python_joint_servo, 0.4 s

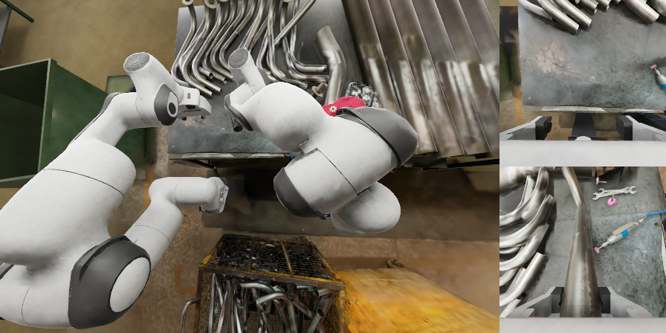R joints 90 24 -54 -122 11 139 166, 473 38 199, 16 -13 -98, -99 -1 -16, 39. L joints 1 -38 1 -159 0 119 44, 324 306 297, -3 -1 -100, 4 -100 1, 78. Camera 35 -9 865, 12 10 -99, 2 -100 -10
right.servo_j([1.573, 0.410, -0.940, -2.131, 0.193, 2.420, 2.893])
right.gripper.move(0.039)
left.servo_j([0.013, -0.657, 0.010, -2.776, -0.006, 2.084, 0.770])
left.gripper.move(0.078)

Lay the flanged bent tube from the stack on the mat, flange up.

right.servo_j([1.538, 0.621, -0.898, -2.035, 0.361, 2.531, 2.876])
right.gripper.move(0.027)
